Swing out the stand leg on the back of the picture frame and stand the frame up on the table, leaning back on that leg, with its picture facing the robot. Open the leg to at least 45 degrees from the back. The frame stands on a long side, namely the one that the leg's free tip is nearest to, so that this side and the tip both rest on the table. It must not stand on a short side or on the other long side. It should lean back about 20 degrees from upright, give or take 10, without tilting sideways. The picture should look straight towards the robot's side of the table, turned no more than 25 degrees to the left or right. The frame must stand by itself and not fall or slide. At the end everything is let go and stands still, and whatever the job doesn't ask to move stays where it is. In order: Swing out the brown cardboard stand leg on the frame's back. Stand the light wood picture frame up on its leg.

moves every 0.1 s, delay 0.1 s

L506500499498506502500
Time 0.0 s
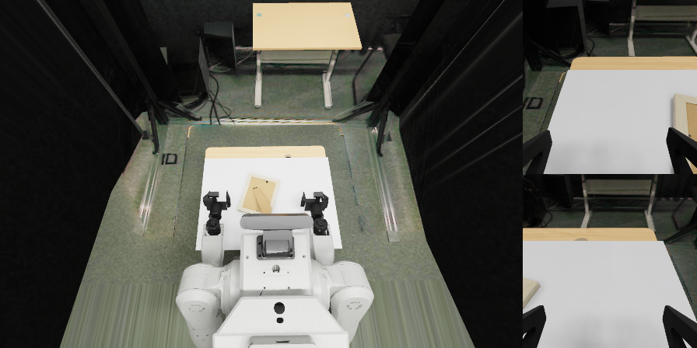C566 R570811369499538593600500501089e567798210 L446809369498535593600501502089e455799210

R502503499 L512503498496511503500
R503503499 L518502497494518506500
R502503499 L522501497493522508500
L526502496493526510500
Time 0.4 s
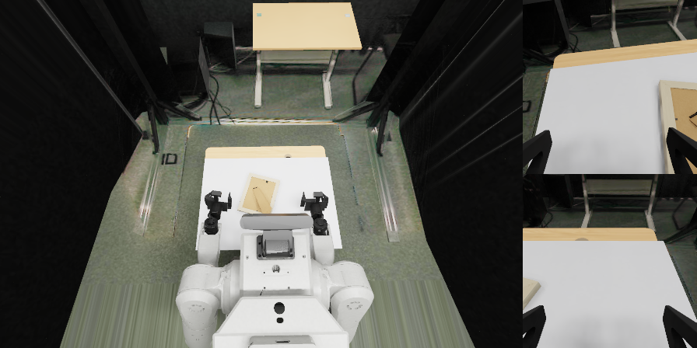C566 R570811369499538593600500501089e567798210 L451810368513542590599505484089e445799211

L526502496492528512500e427490525
L528504495492531513500e422487534
L530504495491533514500e418483544
L531506494491535516500e416478554
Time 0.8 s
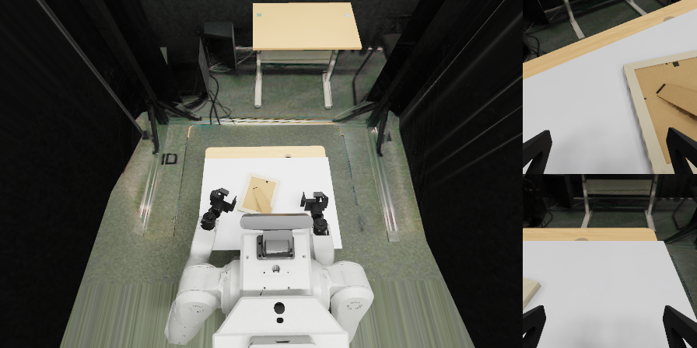C566 R570811369499538593600500501089e567798210 L460810367533551579588513455089e424796218

L532507494491538518500e416474565
L532509493491540520500e418469574
L530510493491542522500e423466583
L529511493492543524500e430463590
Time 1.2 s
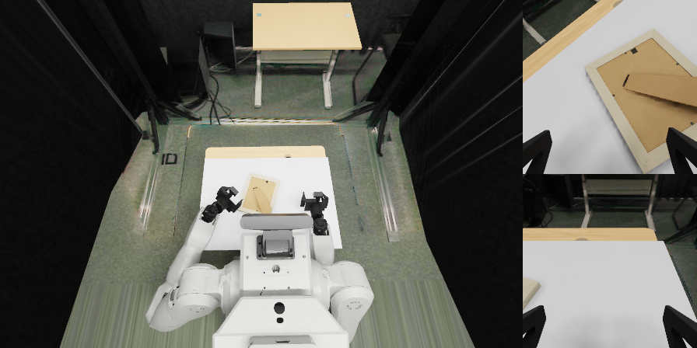C566 R570811369499538593600500501089e567798210 L471811366549561562567519428089e405791232

L526511494493543525500e441463595
L525512495494544526500e453464597
L526514494495546528500e464466599
L526516494496549530500e474468602
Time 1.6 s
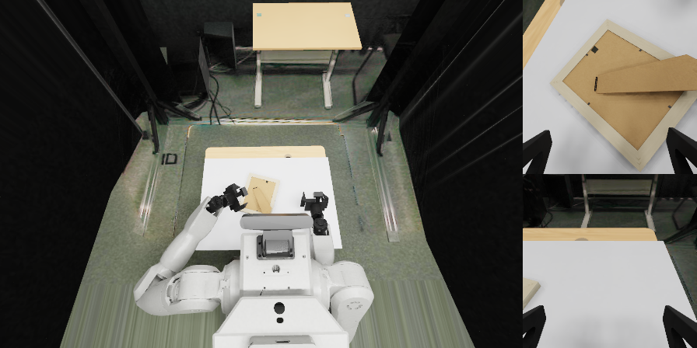C566 R570811369499538593600500501089e567798210 L480812364555572542538523411089e393786250

L525516494497549530500e483470600
L518515496497543528500e488473590
L518516496498544529500e495475589
L512515498499539527500e498478577
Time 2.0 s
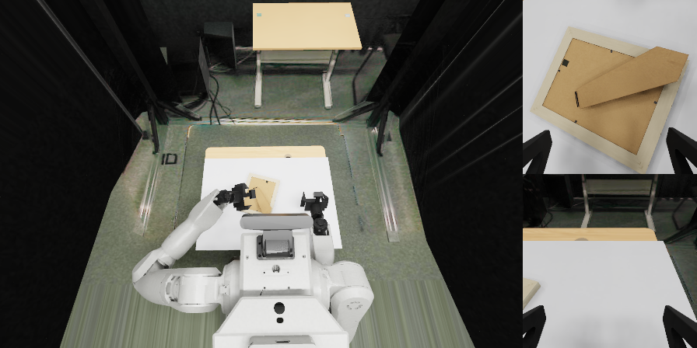C566 R570811369499538593600500501089e567798210 L488815363554580526510525404089e389782265

L515516498500542528500e505480578
L517517499502545530500e513483579
L520518500504547531500e522485582
L523518501505549532500e529486581
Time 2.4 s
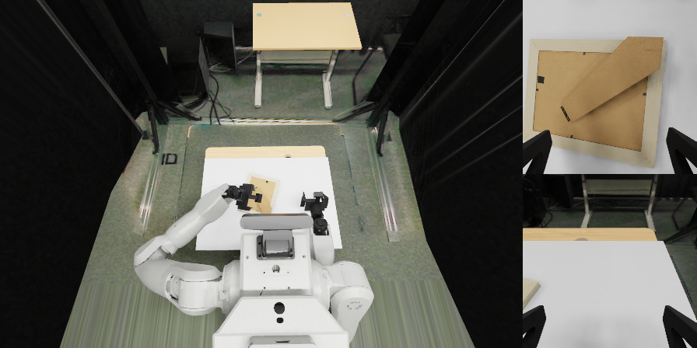C566 R570811369499538593600500501089e567798210 L491818361545589511478523405089e390779280

L527518501507551532500e535487581
L528518502509552532500e538486579
L528519503510552532500e540485576
L526518505512550530500e540485570
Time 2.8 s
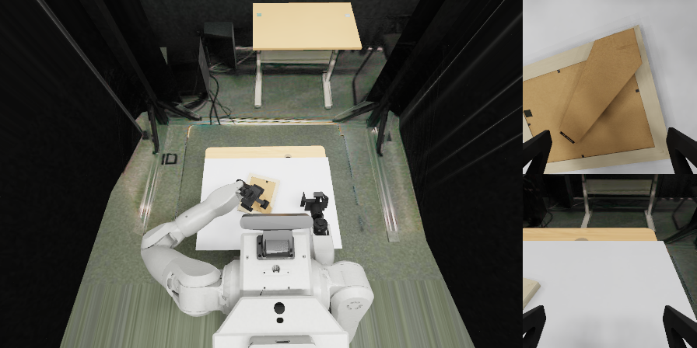C566 R570811369499538593600500501089e567798210 L497823359527596501442518420089e395777295

L525517506512547528500e539484564
L521513506511539523500e533484553
L518509507510531518500e526485543
L513503507506518510500e517490527
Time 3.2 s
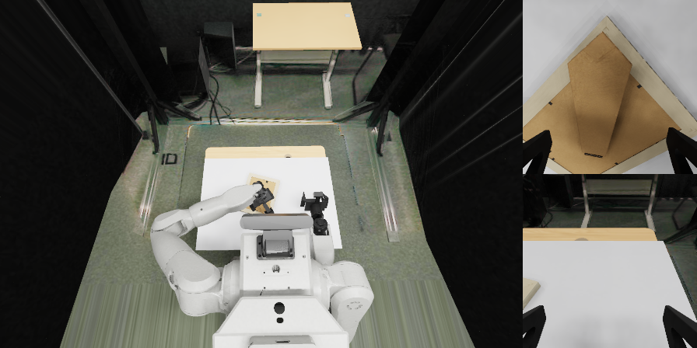C566 R570811369499538593600500501089e567798210 L502828359506600503415507448089e402774309

L508498506502506503500
L504498503
L499503498
L501503497
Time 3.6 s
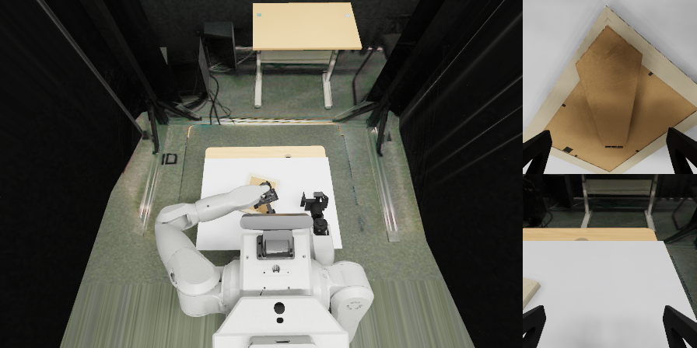C566 R570811369499538593600500501089e567798210 L506828361498600509407501463089e407771316

L501503497
L501502498
L501502498
L501502498
L500501499
L500501499
hold
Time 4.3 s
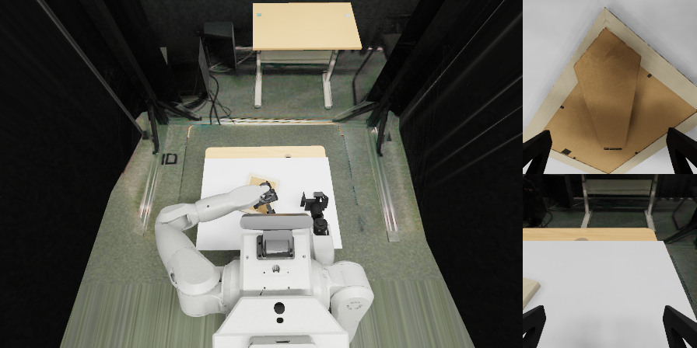C566 R570811369499538593600500501089e567798210 L506829361498600508407501463089e407771316

hold
L502507497500500500493
L503514494500500500493
L503521491499500501500
L505521491e504500503
L505514495e502496506
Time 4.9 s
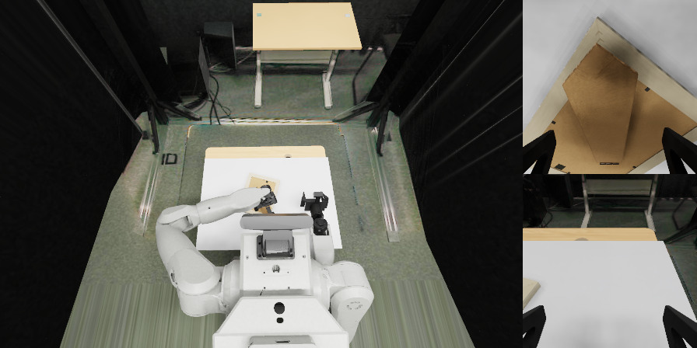C566 R570811369499538593600500501089e567798210 L506835358496600507407499463082e407773315

L502508501
L502505506
L502507503500500500500
L503506500
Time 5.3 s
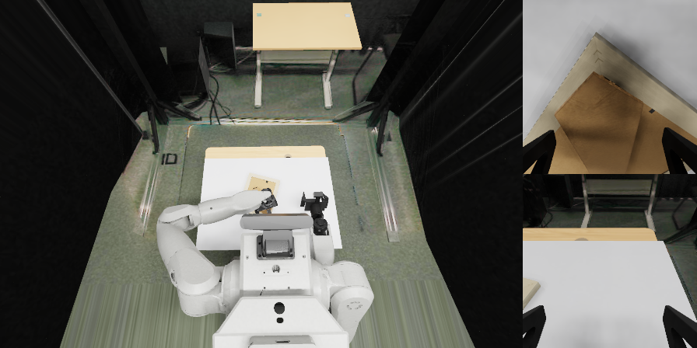C566 R570811369499538593600500501089e567798210 L506840357496600506407499463082e408772315

L503505499e501496505
L503506498e500495505
L501505501
L502503505
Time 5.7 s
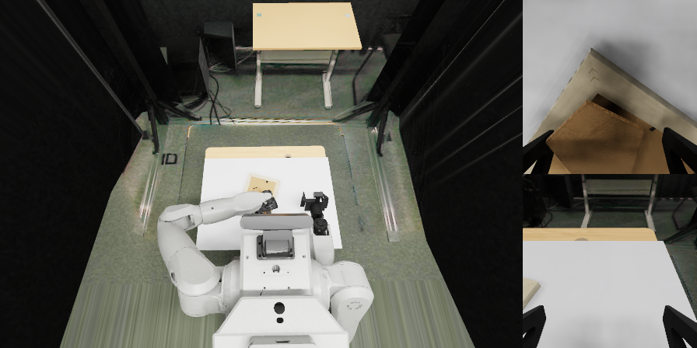C566 R570811369499538593600500501089e567798210 L507844354496600504407498464082e408772316

L502502504
L502500502501500499460
L502499502501500499460
L501498502501500500460
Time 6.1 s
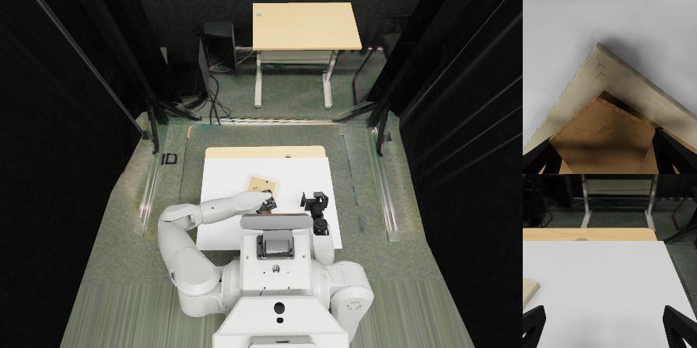C566 R570811369499538593600500501089e567798210 L507845356497600506407499463063e409772316

L500499501500500501460
L500498502500500501460
L500498501500500500460
hold
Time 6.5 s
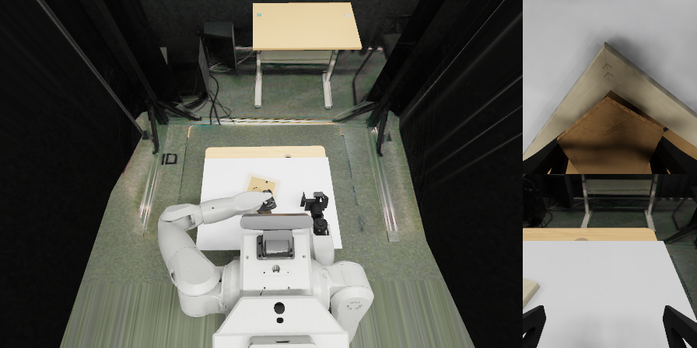C566 R570811369499538593600500501089e567798210 L508845356497600506407499463058e409772316

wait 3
L499495501496500499490
L499489502491500497490
L498481505485500494490
L497476508482500493490
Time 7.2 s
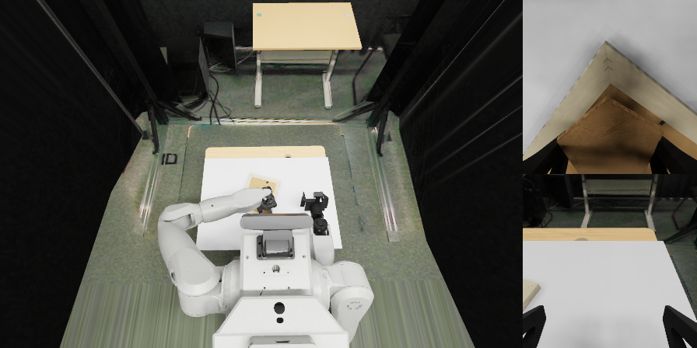C566 R570811369499538593600500501089e567798210 L509841356500600496407499464058e409771317

Re508500500 L494473514479500492490
Re509500500 L493473517478499491490e499482517
R500499497501498496471 L494473520477498491490e502480520
R499499493503496494471 L495472524478497492490
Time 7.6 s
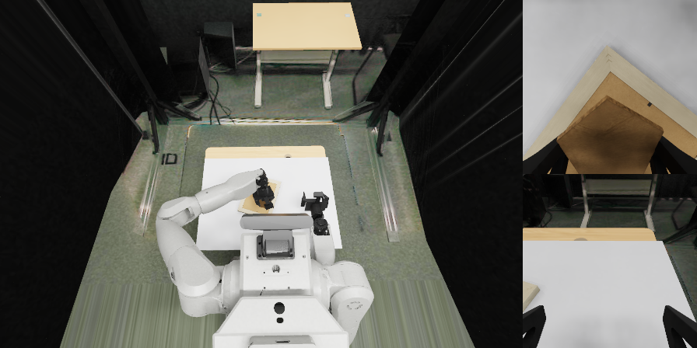C566 R570811369499538593600500501083e570798209 L507830359513592464406499465058e409767322

R496501487505492489485 L501472526480493491490
R496504482505490485500 L508472525481489491490e509485518
R492505478505488483500 L514472523485483491490e503483516
R487504477507487482500 L516469526489479493490
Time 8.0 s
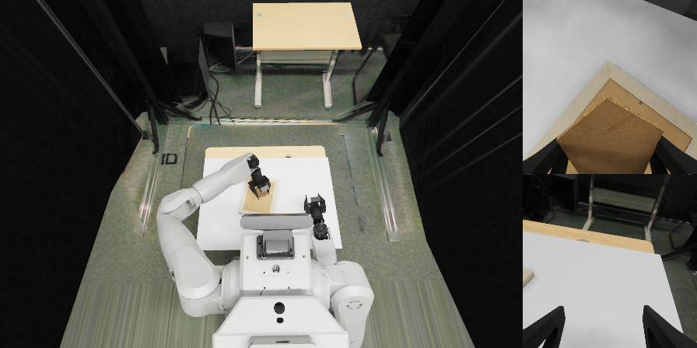C566 R569811365496532595599486509059e577795205 L505822366527576441410498456058e411763327

R482505477507487481500 L517472524493476495490
R481507477507487481500 L518478520495475496490
R478506479507487481500 L517483514496475499490e487496495
R476507480507487481500 L516486512496475501490e487497494
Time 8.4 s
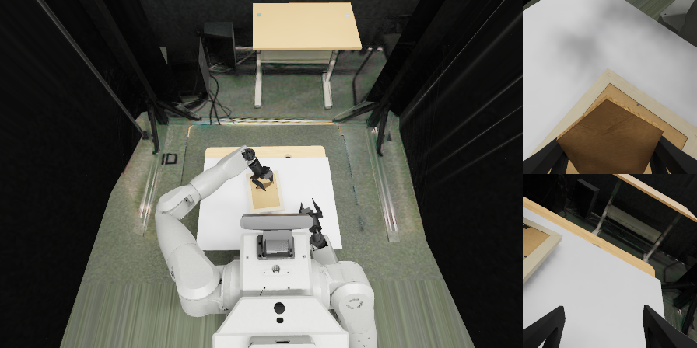C566 R561811356485522596586455524059e593788198 L514811376554567448432497427058e409760328

R472507481507487481500 L514484514496475501490
R471507482508487481500 L514481518497475500490
R470507484508487481500 L511482518497475500490
R469508485508487481500 L509486517496475501490
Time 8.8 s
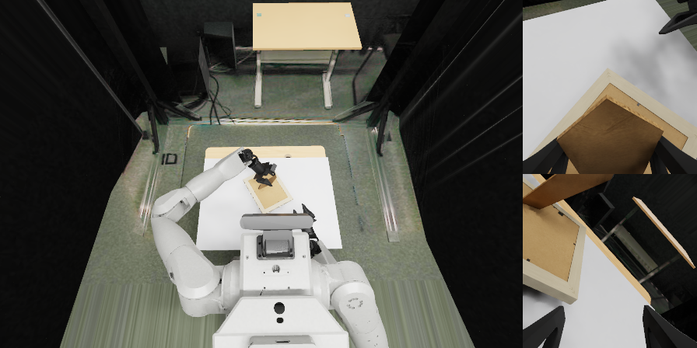C566 R549814348472517595564430531059e603783197 L520806383568566467464491407058e405761325

R467507488508487482500e525498516 L506488516495475500490
R466507491508488482500e523502520 L504490516495476499490
R466506496509488481500 L501491515495476498490
R466506499509488481500 L499493515496475498490e499522478
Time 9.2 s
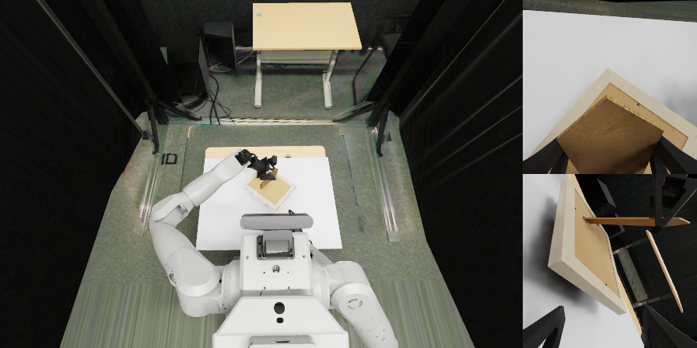C566 R534817342459515590537412532059e611783202 L521802391575565490500485401058e403765319

R466506503508487482500 L496496512496475498490e500524474
R467507506508487482500 L495499509496476498490
R474506512508489483500 L494502503497479498490
R479505517508490484500 L494500503498481498490
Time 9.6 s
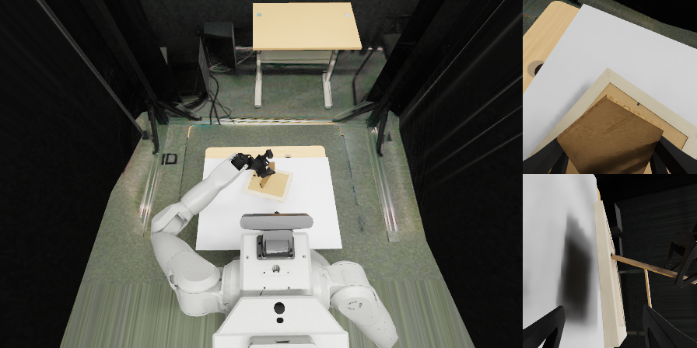C566 R519821341447518583506403525059e613787212 L517801398574565516537481409058e403773310

R486502517506492488500 L499498501499487498490
R491501516505494492500 L503496499500491497490e499504493
R496500509503497496500 L505495498500496497490e496497500
R499502502 L502491500
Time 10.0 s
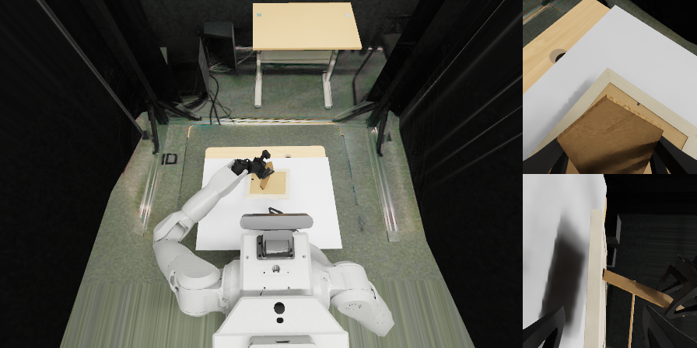C566 R514821348443519580489402516059e614791222 L516803398571565528552478418058e404779304

R499502498 L497490506
R499501497 L498491506
R500501497 L500491504
R500501498 L501494502
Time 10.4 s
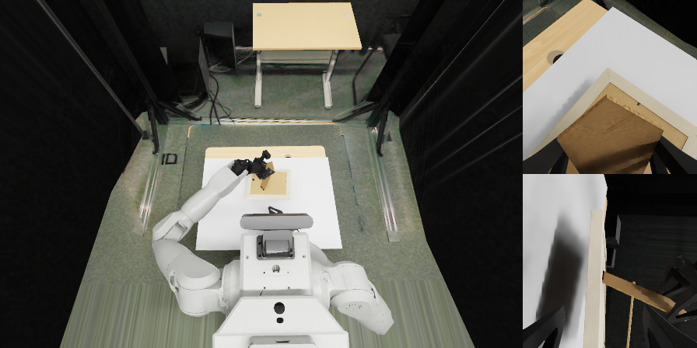C566 R514822348443519580488402516059e614791224 L516802399571564529553479418058e404778304

L501496501
L500498501
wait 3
R499505512501500500493
R497509525501500500493
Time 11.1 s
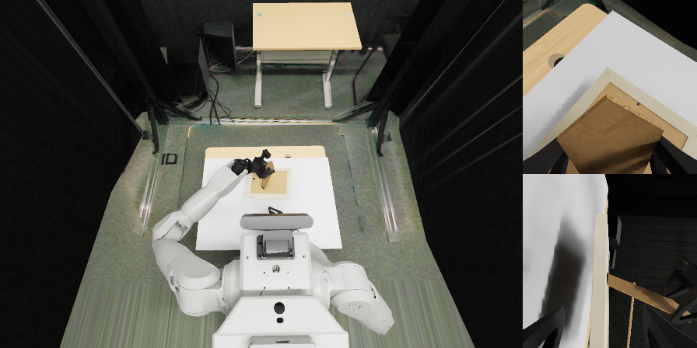C566 R514822348443520580488402516059e615791224 L516801399572564529552479418058e404778304

R496510536
R496503539503501501500
R497500531503501501500
R497500524
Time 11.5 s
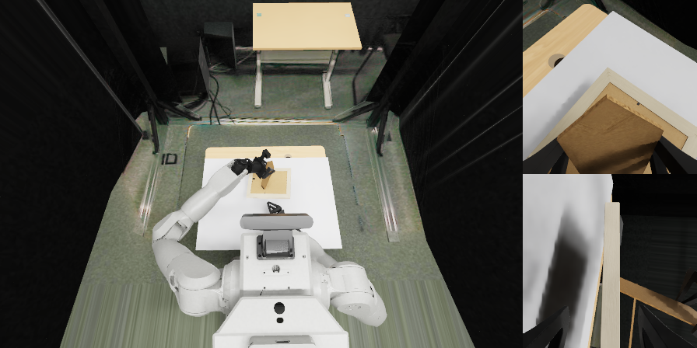C566 R512827359442519579487402515052e610796231 L516801399572564529552479418058e404778304

R498501520
R498501517
R498501515
R498499513
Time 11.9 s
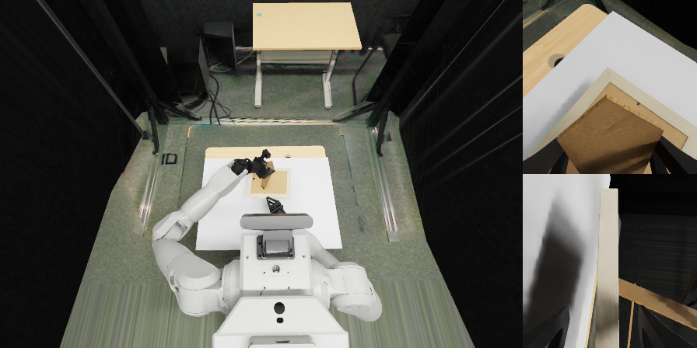C566 R511828365442518580488402514052e607798236 L516801399572564529552479418058e404778304

R498499511
R499500510
R499500510
R499499510
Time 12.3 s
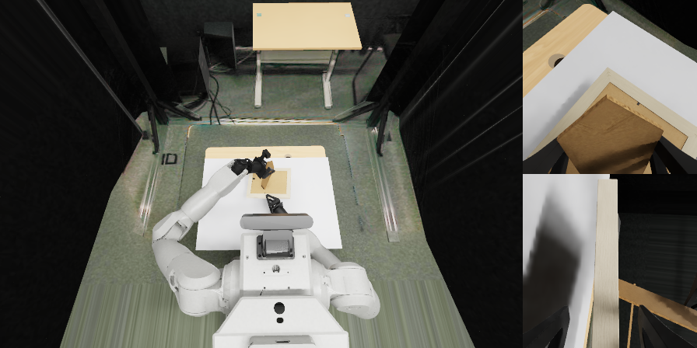C566 R511829369442518580488402514052e606799239 L516801399572564529552479418058e404778304

R499499508
R499499505500500500460
R499499503500500500460
R500498502500500500464
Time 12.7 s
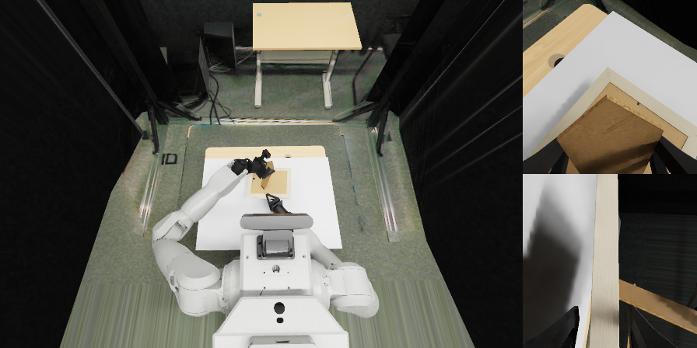C566 R510829370442518580488402514028e605800240 L516801399572564529552479418058e404778304

R500500502500500500483
R500500502500500500483
R500500502500500500483
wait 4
L501500499500500500532
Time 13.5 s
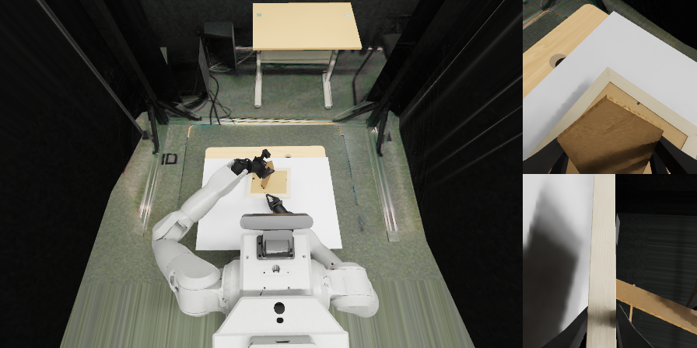C566 R510829371442518580488402513018e605800241 L516801399571564529553479418058e404778304

L501501499500500500532
L500501499500500501528
R499492501503500501490 L498505500499500502508
R497486501504500502490 L498506500
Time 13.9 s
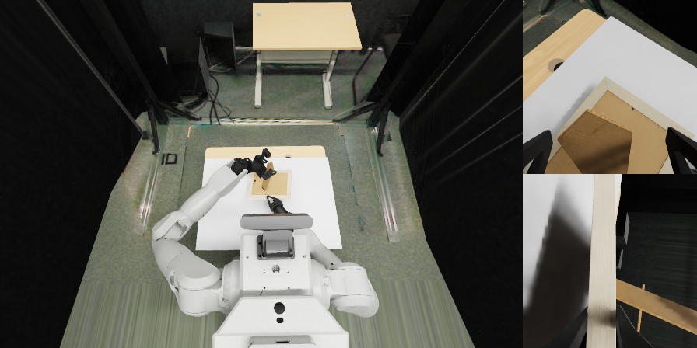C566 R511833370443522579486403518018e605800241 L516799399573562529552479417088e404778304

R498492501 L499504500
L499504500
L499503499
L499502500
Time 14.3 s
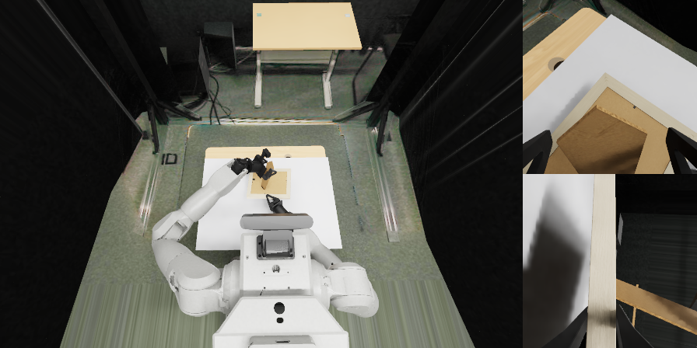C566 R510830371442520579487402515018e605800241 L516799399572563529552479417088e403778304

L488492496501499500500
L477482491502498500500
R499494501496500501490 L461477486503497499500
R499489501493500501490 L451479486504497500500e451472477
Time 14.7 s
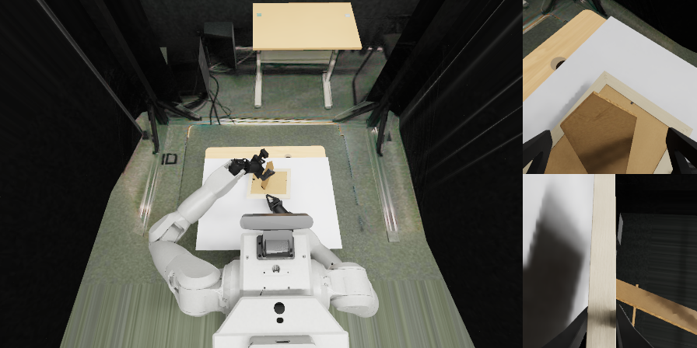C566 R510830371442520579487402516018e604800241 L512794397572562531552480417088e399776301

R497478503488500502490 L446486484503497501500e446465474
R495470504484501502490 L442486484504497501500e446463469
R494463507480501503490 L436486486505496500500e448462462
R492458510479501504490 L433490485505495500500e449459457
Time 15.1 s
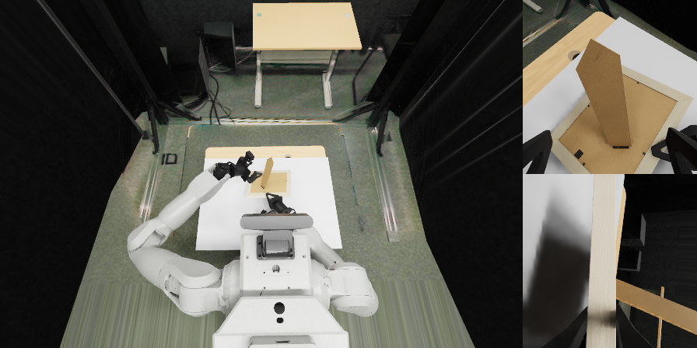C566 R510824371443538573488408538018e604801243 L494788392572560536555483418088e383766292

R492458513478500504490 L431498482504495500500e452457454
R492461515478500504490 L431499481504496500500e455454453
R492465516478501504490 L431502481504496500500e458451454
R493477511488500502490 L449502487503497501500e471462467
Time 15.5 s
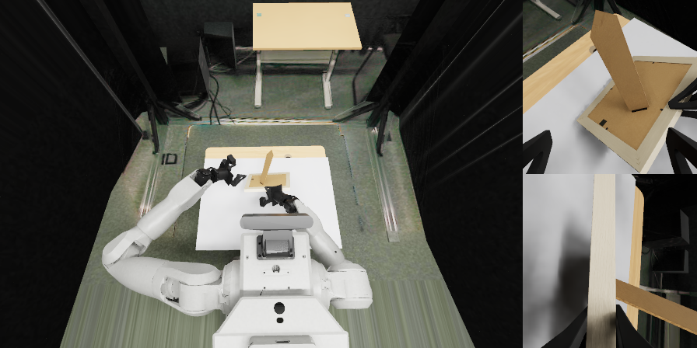C566 R508811375443559557492427567018e598803255 L474785388570556544559488421088e369754279

R493479511487499502490 L448504486503497501500e473459469
R494483511479500503490 L448505486503497500500
R493482514474500503490 L447508486502497500500
R492475524479501504490 L455508489501497501500
